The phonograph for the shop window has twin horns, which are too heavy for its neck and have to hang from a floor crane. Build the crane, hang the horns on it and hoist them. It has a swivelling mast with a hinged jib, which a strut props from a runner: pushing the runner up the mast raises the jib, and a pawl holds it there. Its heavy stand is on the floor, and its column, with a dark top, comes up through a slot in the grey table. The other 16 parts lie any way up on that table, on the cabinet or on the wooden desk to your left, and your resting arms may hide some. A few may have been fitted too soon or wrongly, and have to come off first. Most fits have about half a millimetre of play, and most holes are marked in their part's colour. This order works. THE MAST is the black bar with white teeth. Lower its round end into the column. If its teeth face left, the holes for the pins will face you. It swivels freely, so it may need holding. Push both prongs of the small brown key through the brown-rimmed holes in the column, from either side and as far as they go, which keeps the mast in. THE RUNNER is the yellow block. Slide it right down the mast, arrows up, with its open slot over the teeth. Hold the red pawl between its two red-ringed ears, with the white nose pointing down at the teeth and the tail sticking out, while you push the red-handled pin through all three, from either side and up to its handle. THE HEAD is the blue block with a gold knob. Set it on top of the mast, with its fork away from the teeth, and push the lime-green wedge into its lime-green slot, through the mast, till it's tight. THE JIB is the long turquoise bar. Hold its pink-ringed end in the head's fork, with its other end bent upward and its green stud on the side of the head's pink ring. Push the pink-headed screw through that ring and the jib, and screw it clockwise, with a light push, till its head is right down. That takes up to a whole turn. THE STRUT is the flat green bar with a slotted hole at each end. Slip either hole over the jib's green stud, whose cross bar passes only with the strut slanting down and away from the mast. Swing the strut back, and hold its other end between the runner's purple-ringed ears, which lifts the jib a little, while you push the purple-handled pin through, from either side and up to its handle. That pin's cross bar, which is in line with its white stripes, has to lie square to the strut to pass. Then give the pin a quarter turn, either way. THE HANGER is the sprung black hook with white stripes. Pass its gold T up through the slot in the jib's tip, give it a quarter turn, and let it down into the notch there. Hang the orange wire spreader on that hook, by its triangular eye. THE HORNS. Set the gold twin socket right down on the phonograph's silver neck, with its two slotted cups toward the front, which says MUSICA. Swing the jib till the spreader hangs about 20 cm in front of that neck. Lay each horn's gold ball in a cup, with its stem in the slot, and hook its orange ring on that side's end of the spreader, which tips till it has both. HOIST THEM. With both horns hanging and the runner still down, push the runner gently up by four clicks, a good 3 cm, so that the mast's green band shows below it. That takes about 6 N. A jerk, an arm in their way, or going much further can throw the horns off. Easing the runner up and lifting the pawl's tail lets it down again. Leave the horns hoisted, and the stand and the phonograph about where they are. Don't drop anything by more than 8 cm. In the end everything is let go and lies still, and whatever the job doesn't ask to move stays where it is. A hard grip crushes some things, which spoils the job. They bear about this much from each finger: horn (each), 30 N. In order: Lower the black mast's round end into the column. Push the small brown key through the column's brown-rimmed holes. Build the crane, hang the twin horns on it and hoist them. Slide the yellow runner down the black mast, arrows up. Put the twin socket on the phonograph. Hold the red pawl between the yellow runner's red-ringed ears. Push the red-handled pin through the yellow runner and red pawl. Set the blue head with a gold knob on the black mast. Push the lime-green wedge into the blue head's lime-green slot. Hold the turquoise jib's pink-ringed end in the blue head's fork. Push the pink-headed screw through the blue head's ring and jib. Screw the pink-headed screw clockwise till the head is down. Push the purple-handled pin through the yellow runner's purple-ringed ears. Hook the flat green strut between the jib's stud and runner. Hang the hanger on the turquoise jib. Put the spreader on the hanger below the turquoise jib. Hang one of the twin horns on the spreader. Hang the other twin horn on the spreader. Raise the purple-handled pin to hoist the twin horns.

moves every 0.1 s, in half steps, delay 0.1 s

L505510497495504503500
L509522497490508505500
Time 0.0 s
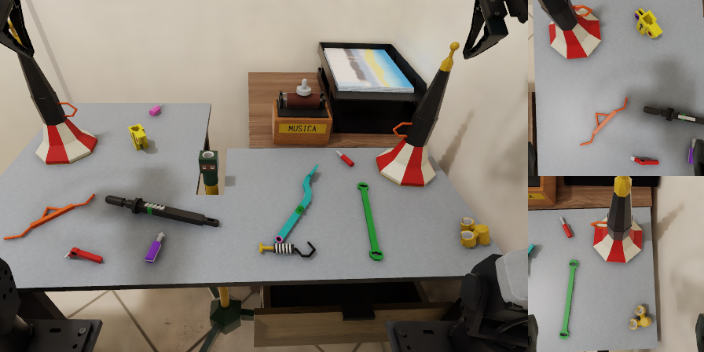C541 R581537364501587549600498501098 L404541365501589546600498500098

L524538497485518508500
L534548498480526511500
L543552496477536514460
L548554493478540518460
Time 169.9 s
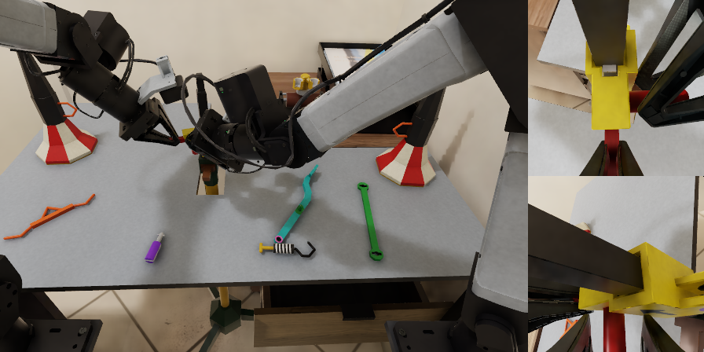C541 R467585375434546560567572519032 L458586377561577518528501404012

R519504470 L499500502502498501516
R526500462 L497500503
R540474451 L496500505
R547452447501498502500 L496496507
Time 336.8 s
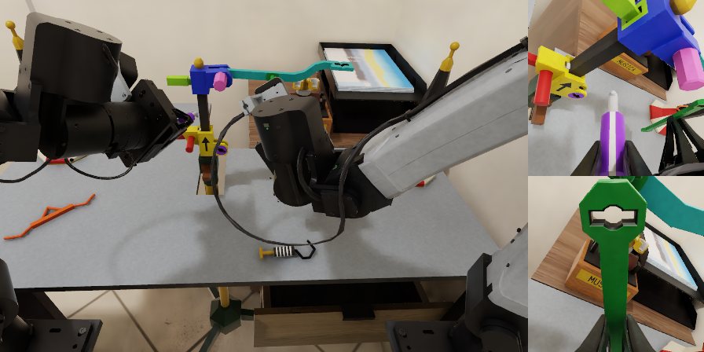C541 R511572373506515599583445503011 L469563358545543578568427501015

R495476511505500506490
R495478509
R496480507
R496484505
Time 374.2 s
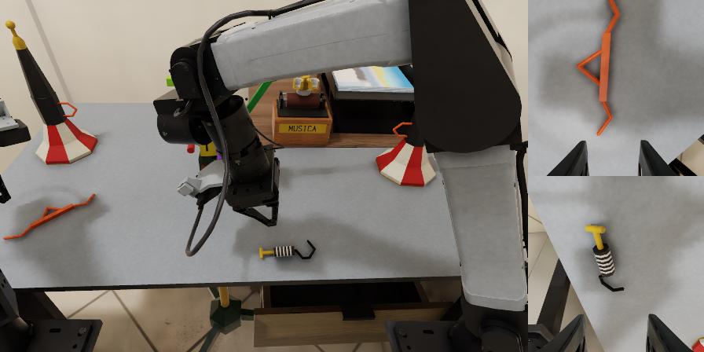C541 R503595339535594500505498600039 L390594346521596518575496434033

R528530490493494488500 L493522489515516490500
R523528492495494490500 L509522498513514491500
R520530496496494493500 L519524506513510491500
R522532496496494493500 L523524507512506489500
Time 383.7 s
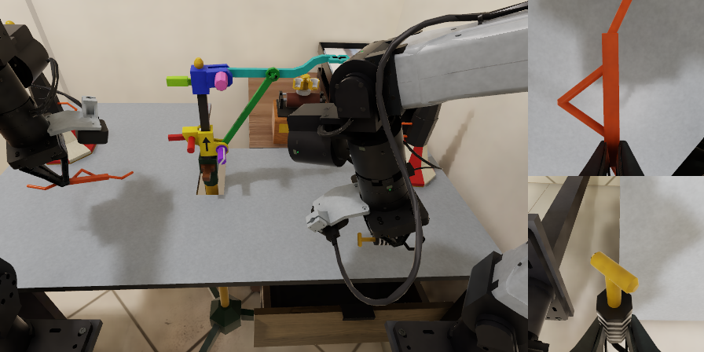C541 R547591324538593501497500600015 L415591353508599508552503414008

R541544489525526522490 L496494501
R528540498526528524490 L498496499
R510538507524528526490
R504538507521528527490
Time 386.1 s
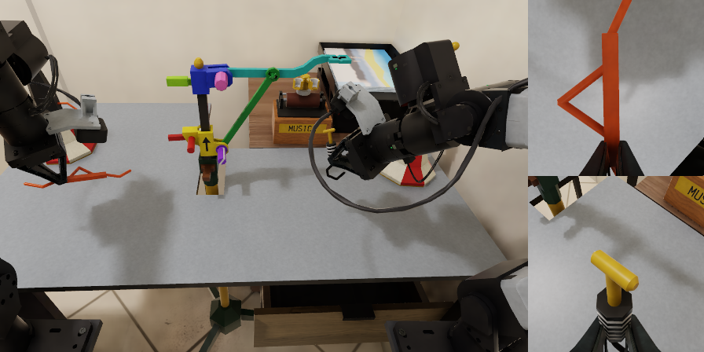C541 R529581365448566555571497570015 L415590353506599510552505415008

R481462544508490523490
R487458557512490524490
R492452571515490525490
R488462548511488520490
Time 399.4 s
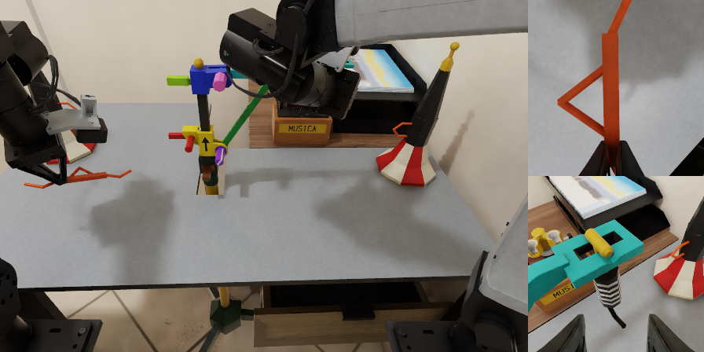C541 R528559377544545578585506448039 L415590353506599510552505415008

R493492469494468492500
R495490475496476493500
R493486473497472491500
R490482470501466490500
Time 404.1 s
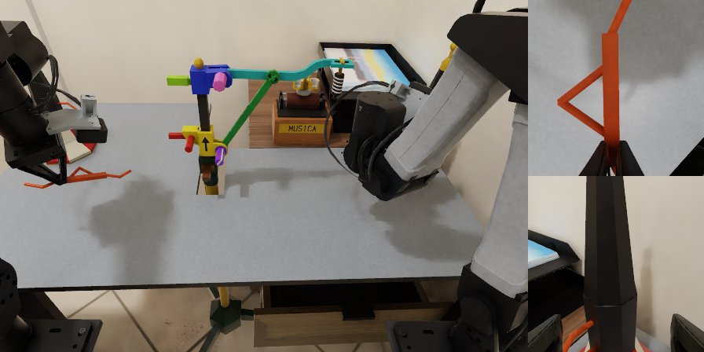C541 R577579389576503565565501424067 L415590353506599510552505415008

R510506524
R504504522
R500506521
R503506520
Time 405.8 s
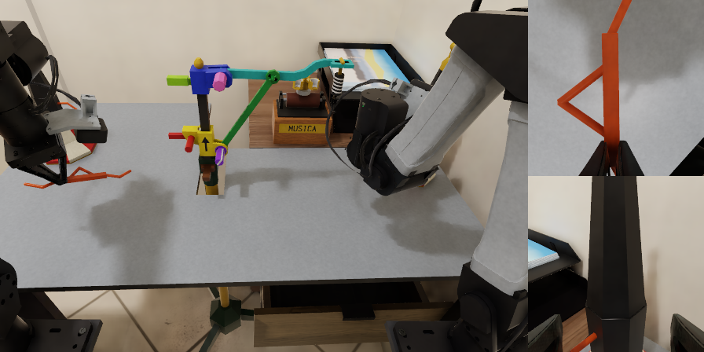C541 R578580392576503565565499424067 L415590353506599510552505415008

R521500521
R518498522502494501500
R513496520504494501500
R504496514504494501500
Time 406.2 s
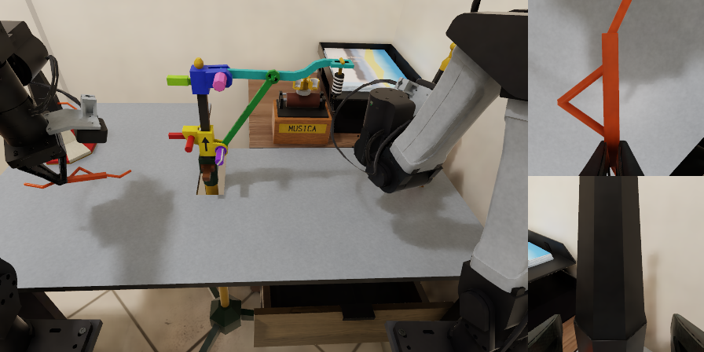C541 R582581395575504566566498425067 L415590353506599510552505415008

R505496512
R507496512
R511496514
R511496514
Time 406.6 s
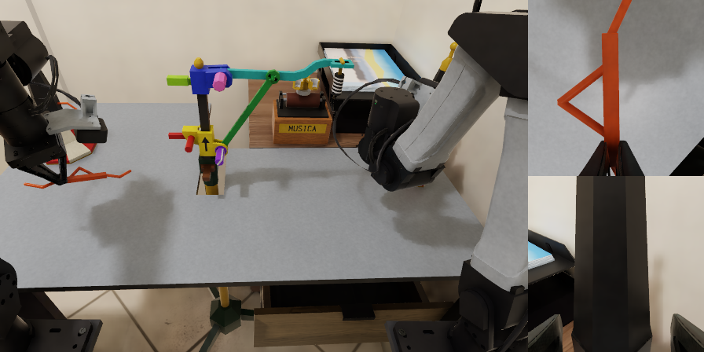C541 R584581397575504566567498425067 L415590353506599510552505415008

R505496510
R500494506
R497492503
R498492501504498501495
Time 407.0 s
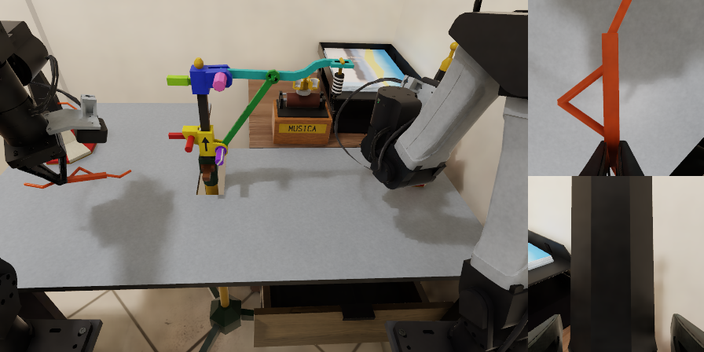C541 R585581398574504567567498426067 L415590353506599510552505415008

R499492502504498501495
R499492502504498501490
R500494500504500501490
R500494500504500501490
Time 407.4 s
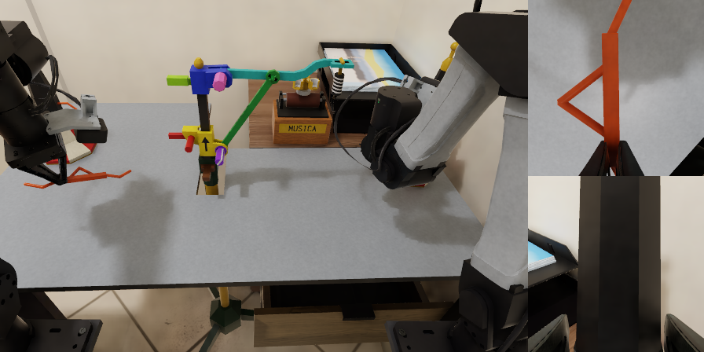C541 R584581398573504568568499426055 L415590353506599510552505415008

R501496498502502501490
R501496498500502500490
R501500498500502500490
R501500498500502500490
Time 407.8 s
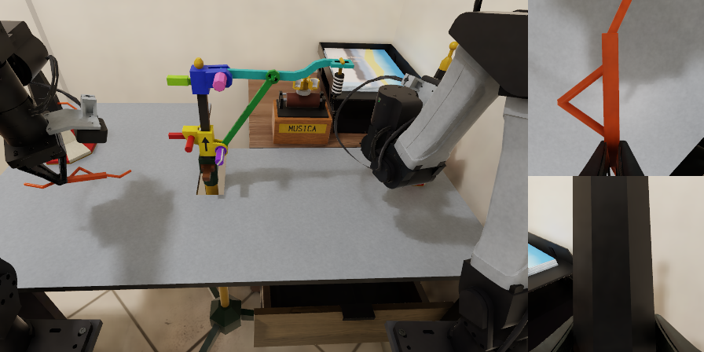C541 R584580399573503568568500426044 L415590353506599510552505415008

R501500496500502500495
R501500496500502500495
R501500498500500500495
R501500498500500500505
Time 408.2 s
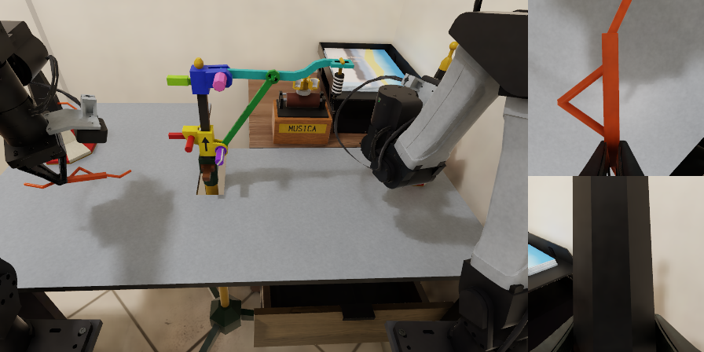C541 R584580398574503567567500426044 L415590353506599510552505415008

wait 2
R501488498 L506498500499504502493
R501476498502500501500 L513496498501508504493
R501462498 L530492496502516509493
R501450498506500500500 L542486494504524514493
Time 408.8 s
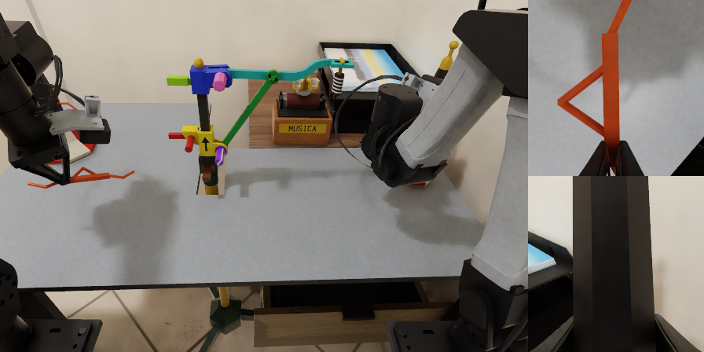C541 R585580398574504567567498426044 L418590353506599510547505412008

R491440516497492497500 L550482492509530519493
R481438536483482493500 L554478493512532522493
R474442551477474493500 L556476496516532524493
R472446558478468496500 L556474500520532523493
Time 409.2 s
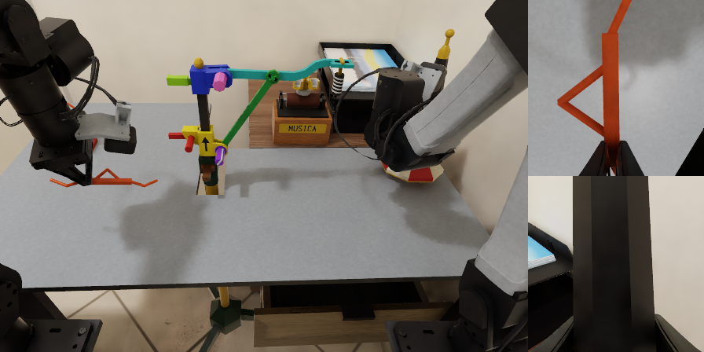C541 R583575401571510570571485431044 L429588350501599512525511404008

R473458555476466497500 L557470504525532520493
R474464553473464498500 L558468509528532519493
R472464546475462501500 L561466514533530516493
R471460541478462504500 L564464517536530513493
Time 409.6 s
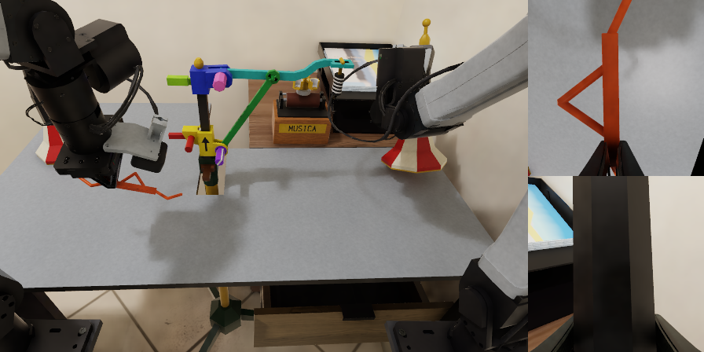C541 R580574407559528576580467450044 L443585347497597523497523403008

R471464533475462505500 L570466519536528511493
R471468529475464507500 L573468520537528509493
R472474523474466509500 L577468521538528507493
R471478519476466512500 L579472521538526507493
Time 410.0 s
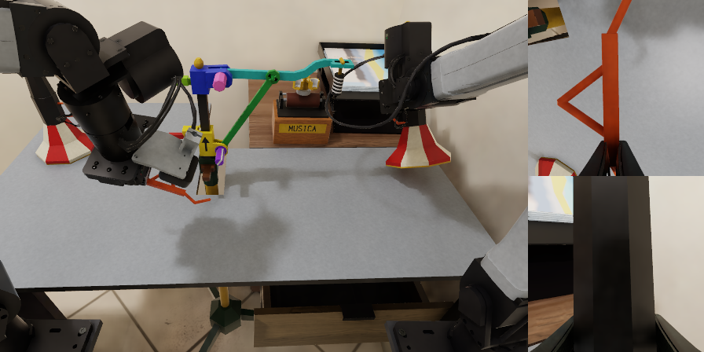C541 R578576409548545575586459470044 L455583347501593537479536409008

R476474518488474511500 L554476520529516507493
R477470514488474511500 L555476518529516502493
R477472508484474512500 L567472520534518500493
R481468507488478511500 L562474516529516500493
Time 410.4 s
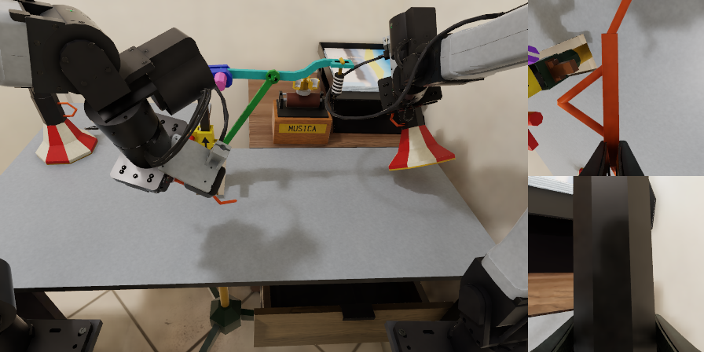C541 R576578408536561570591459489044 L468581347508586550467550420008

R479466508490478512500 L563480513529516502493
R476470503486476512500 L573476515534516498493
R480470503488478513500 L569478514532514497493
R478472504487478515500 L565484513532514499493
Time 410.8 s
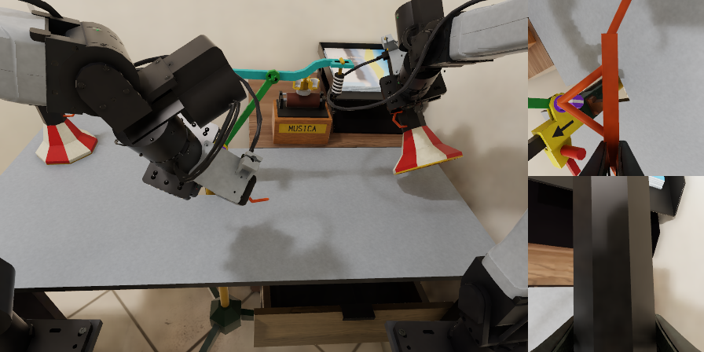C541 R574578406528571565592462502044 L479579347517579558462560430008

R477480499485476516500 L569488512534514500493
R479484502487478515500 L560494509531512501493
R477490501485478516500 L558500509530508503493
R473496498480476517500 L561500512534506500493
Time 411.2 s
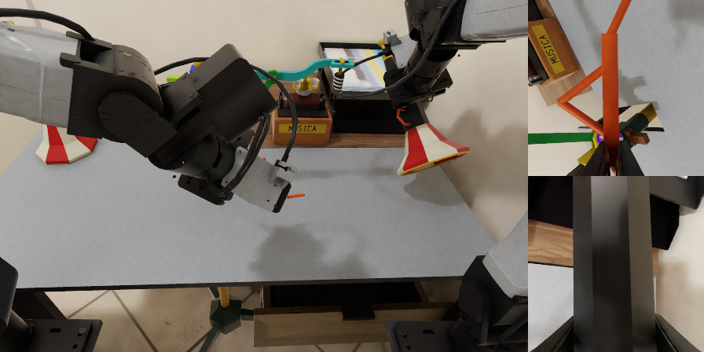C541 R572577402517581557594469515044 L494576347530567568461574445008

R475500501480478517500 L555504512531506501493
R475504501480478519500 L552502515534502500493
R473504498479476523500 L558498522537500496493
R477502501484480520500 L550500521534498500493
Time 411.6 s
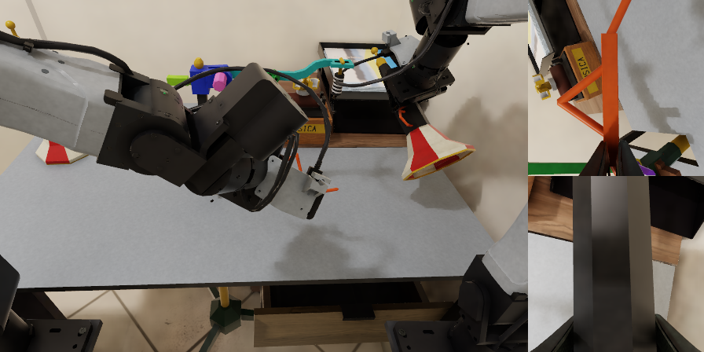C541 R571578400508589546594478526044 L506574348539553575467584457008

R472502502482478524500 L548504523535494500493
R470504497477476527500 L553498526540490493493
R474502503482480524500 L535502521530490498493
R472504504483480528500 L525510522529486500493
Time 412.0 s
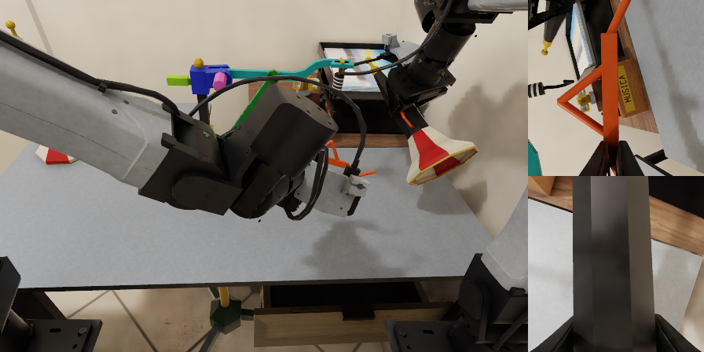C541 R569580397497594533593491536044 L517573351543536583476593472008

R468506501480478534500 L532500524534484489493
R466510500476476539500 L526508539538478486493
R465510504475476543500 L508530550536470492493
R465506506481478542500 L494536569525474499493
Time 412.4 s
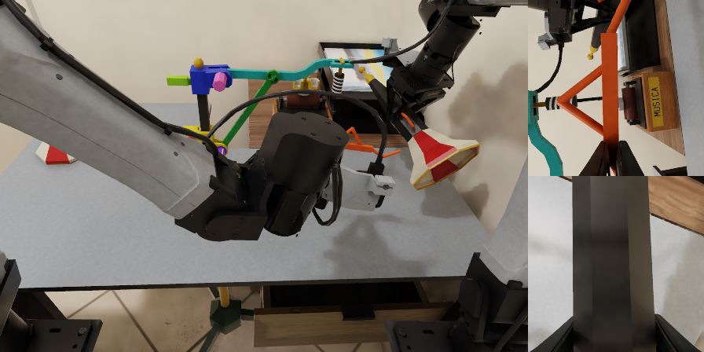C541 R567582394481597515589510543044 L525569355543511590497599489008

R466502511488482540500 L486538575517478507493
R468496509493486538500 L487520580511484505493
R471494508495488532500 L495506567508488500493
R469496505491490537500 L500496554505494497493
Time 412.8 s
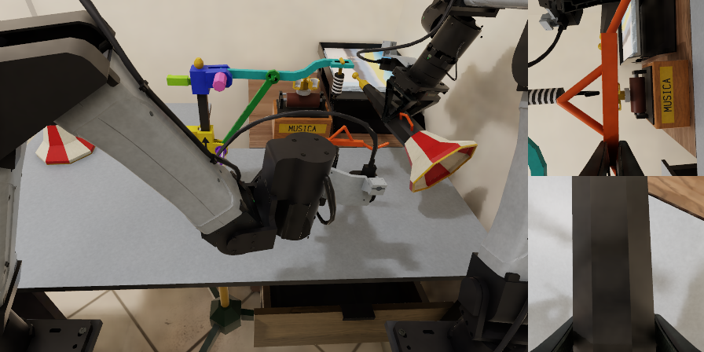C541 R564582394467594505584527547044 L523575365535505594496600496008

R469498505488490540500 L503494545
R471500508490492539500 L503492538
R469502512495494536500 L503492532503498497493
R467500511499496533500 L503494526
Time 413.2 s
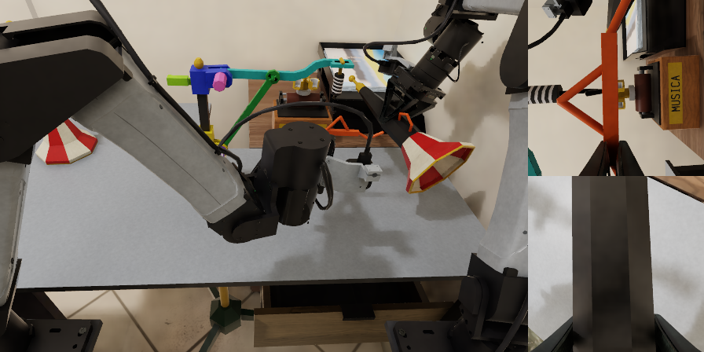C541 R562584394455589496578541547044 L523573369534504594497600496008

R466500509497498532500 L503496524502496499493
R469502507495498532500 L503494526503494497493
R471504508495500532500 L501494525503494497493
R476500510498500527500 L499496525502494499493
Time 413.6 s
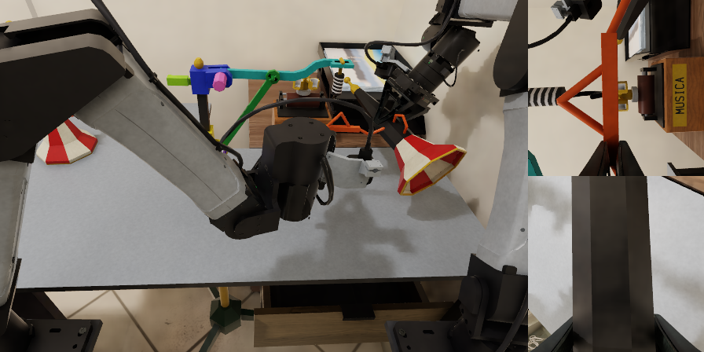C541 R559585393446584492573551546044 L524572370534503594498600497008

R481496509500500521500 L498498520
R483492509502500515500 L501498519
R486494511502500513500 L499500518
R487496509502500513500 L499500518
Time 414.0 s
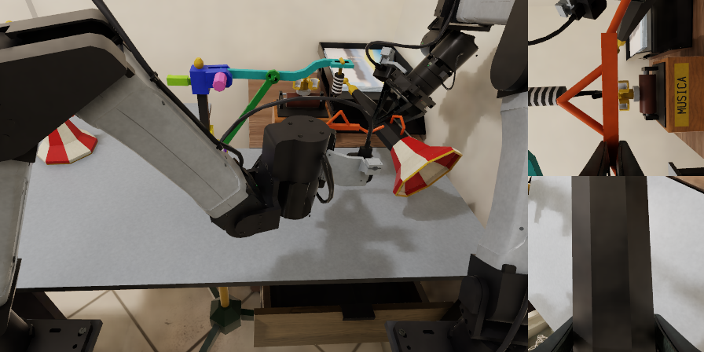C541 R558585393444582492571553546044 L524572371534503594498600497008

R487496509502500513500 L498500514
R489496507501502511500 L500500508
R492496506500502508500
R497496503
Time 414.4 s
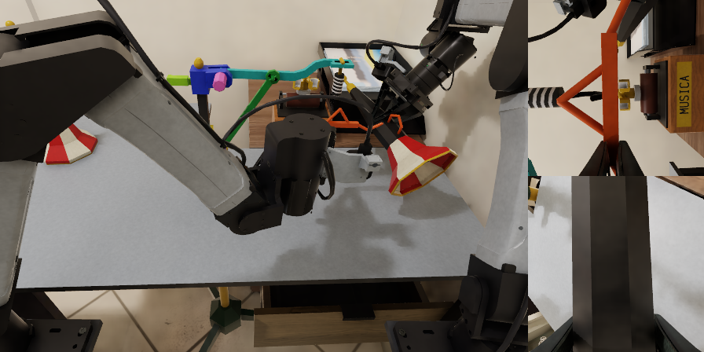C541 R557585394440579492568556546044 L524572373533502594498600498008

hold
hold
hold
hold
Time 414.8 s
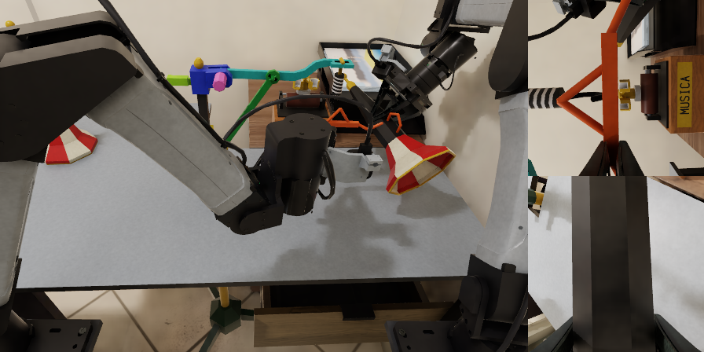C541 R556584395438579493568557546044 L524572373533502595499600498008

hold
L499498502499500498493
L499498504
L497494510497500495493
L495490515496500493493
L496496520495500494493
L500502521495502494493
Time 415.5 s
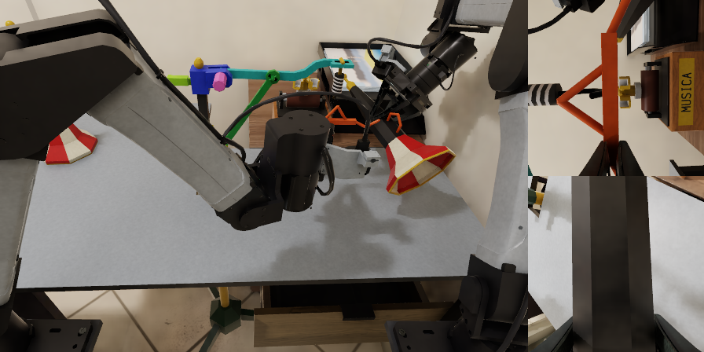C541 R556584395438578493568557546044 L522572376530503595499600497008

L505502518495504494493
L508506517497506495493
L509512513497506495493
L507516511497506497493
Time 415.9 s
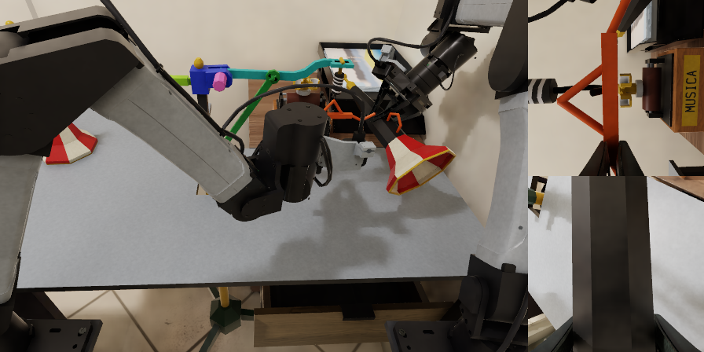C541 R556584395438578493568557546044 L522572379530503595500600496008

L508514509499506498493
L508512509499504496493
L507516504
L506518500
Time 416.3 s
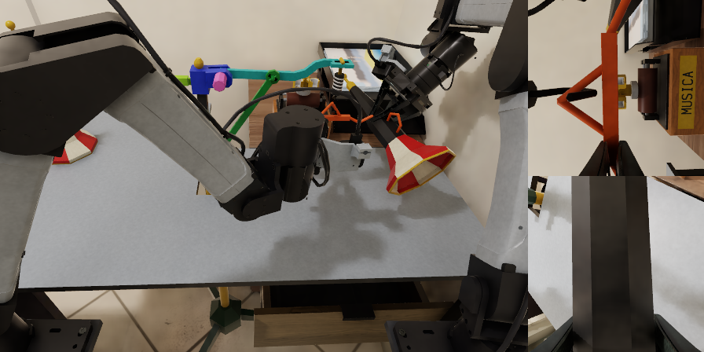C541 R557584395439579493568557546044 L522575381530503595500600496008

L505520497
L505512497498504499493
L505508497
L505504497
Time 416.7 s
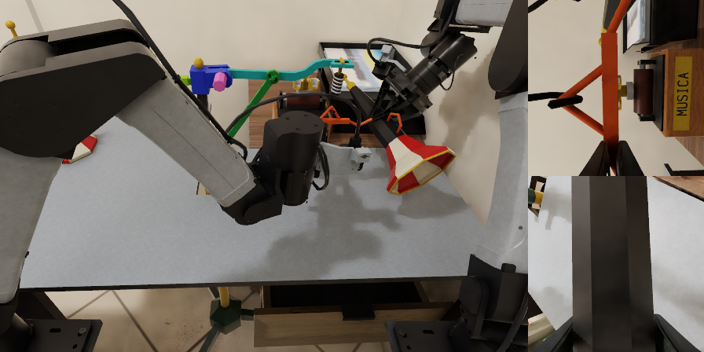C541 R557584394439579493568557546044 L523576381531503595501600497008

L505504497
L505504497
L505504497
L502504499
L502504499
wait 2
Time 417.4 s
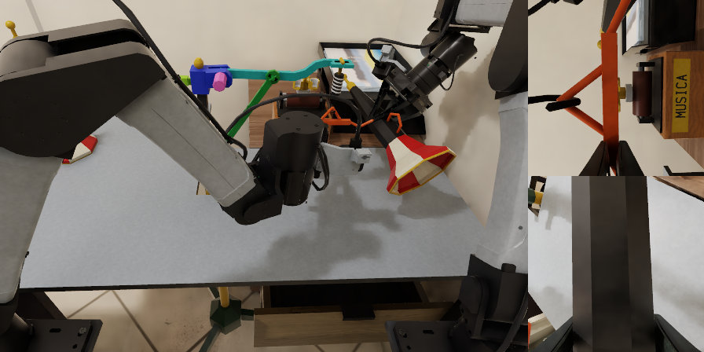C541 R557584394439579493568557546044 L523577381532504595501600496008

hold
hold
hold
L498502499501502502493
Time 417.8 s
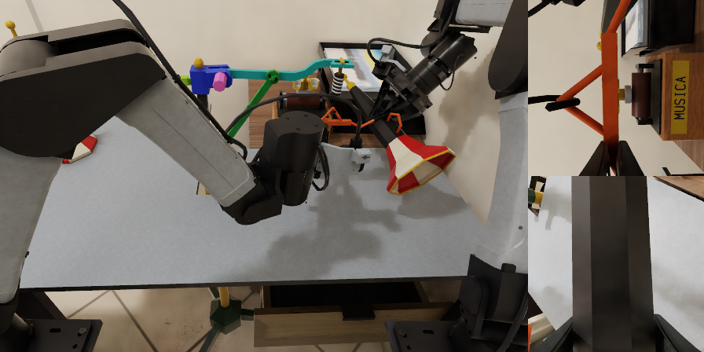C541 R557584394439579493568557546044 L523577381532504595501600496008

L498502499503504505493
L498502501503504505522
L496502499503504505522
L497504497503502505516
L497504497
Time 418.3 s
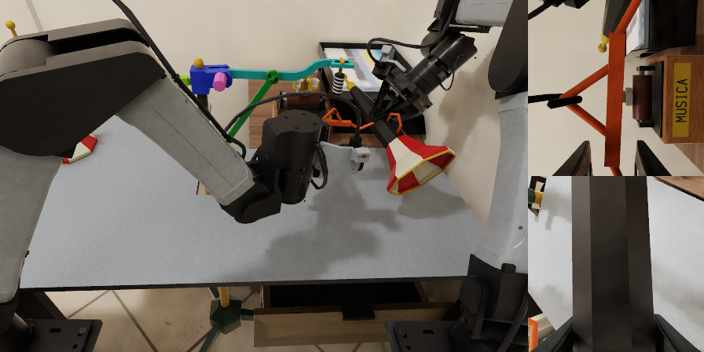C541 R557584394439579493568557546044 L524577382534503594501600496029

L497504497
L497504497
hold
hold
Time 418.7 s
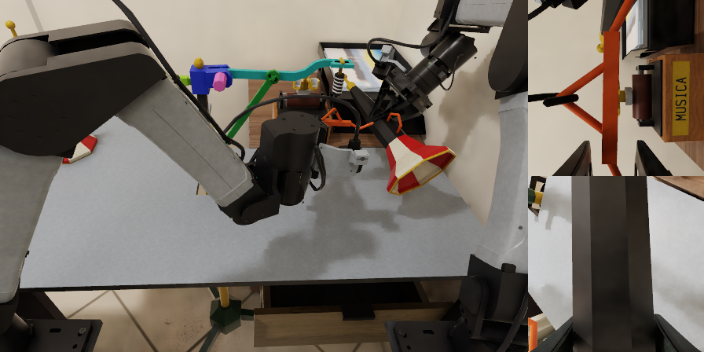C541 R557584394439579493568557546044 L523577381534503594499600497029

L499492489
L498484479501500496500
L498482466502502494500
L496476457502502494500
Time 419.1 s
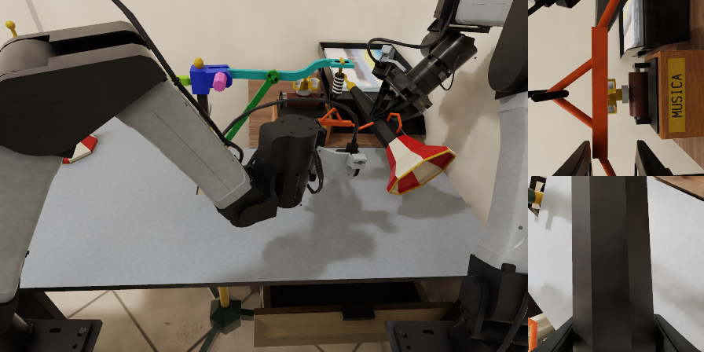C541 R557584394439579493568557546044 L522579381534504594497600496029

L487464438495508494500
L477452429489510495500
L480448448491506489500
R483500493 L486440456488510486500
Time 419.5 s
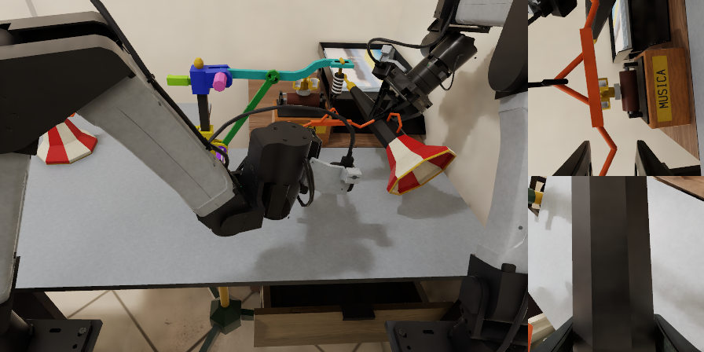C541 R557584394439579493568557546044 L519576372539509592494600493029

R470500487498498499500 L489454461482514490500
R469500485 L492458464484514491500
R469496486 L500448465484516485500
R473492492502498501500 L502460465483516489500
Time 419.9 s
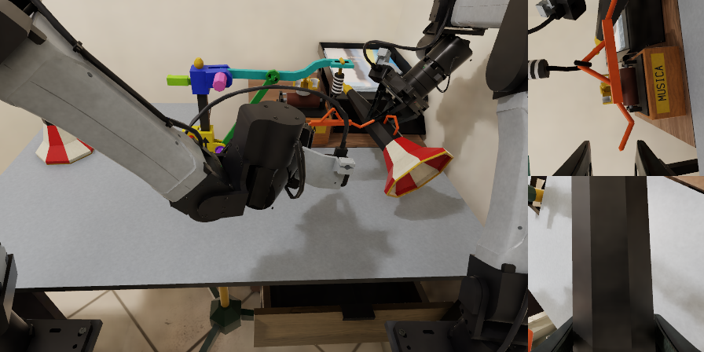C541 R554586394439579490568558545044 L516573368542518589490598484029

R477490493 L504464466484516489500
R479488494 L505464470487514488500
R481488492 L507472475491510489500
R483488495 L506476475488512492500
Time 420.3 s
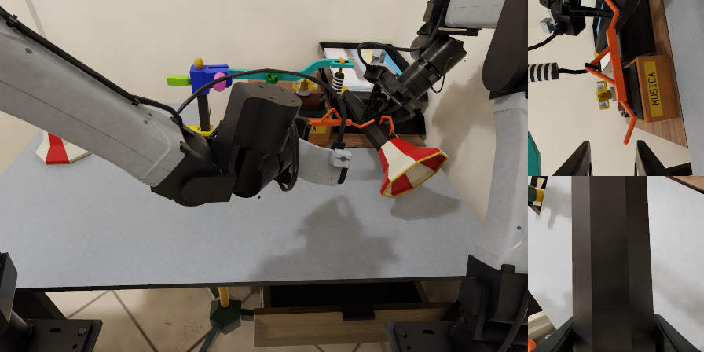C541 R553586394439579490567558546044 L515571365548526584488597477029

R483488495 L504478474485514495500
R484488497 L504470472483516495500
R484488497 L507462475486514492500
R486488498 L511460483491510489500
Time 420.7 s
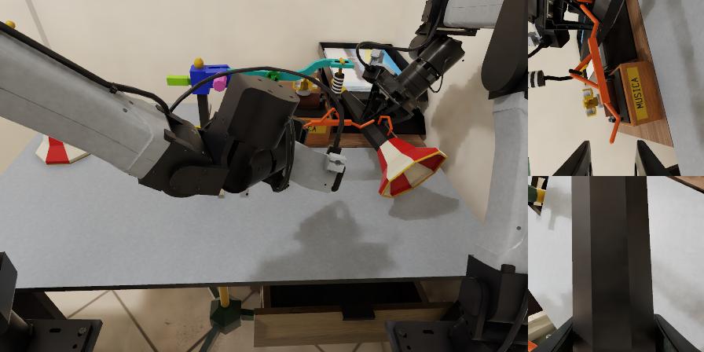C541 R552586394439579490568558545044 L514573361552536578480593470029

R486488498 L515458490496506486500
R486488498 L514456494498502485500
R487488496 L511456497500500485500
R486488498 L511456499500500485500
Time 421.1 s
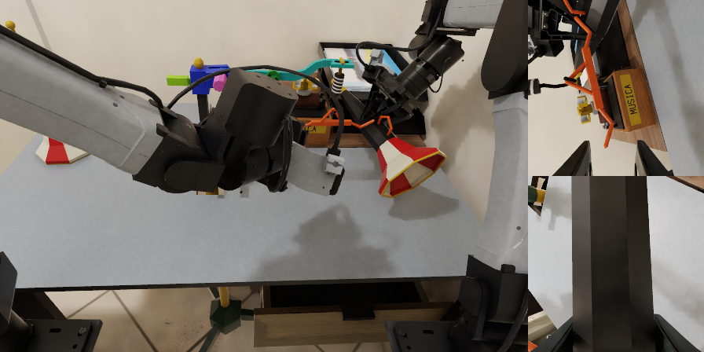C541 R552586394439579490568558545044 L514573360553537576480593469029

R489488495 L511456499500500485500
R493488494 L509462498502500488500
R497488497 L504478499500498492500
R498492499 L500494500
